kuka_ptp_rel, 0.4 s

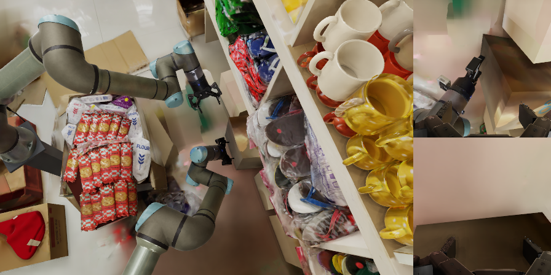R joints 119 9 40 -172 -114 48, 762 -27 -358, 62 -12 -78, 37 91 16, 88. L joints 68 -27 69 -148 -127 85, 753 142 -76, -1 -64 -77, 93 -28 22, 88. Camera 412 -260 1087, 19 25 -95, 78 -62 0

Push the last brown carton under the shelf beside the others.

R: PTP_REL {A1 -0.94, A2 1.05, A3 -2.82, A4 1.39, A5 0.47, A6 -0.84}
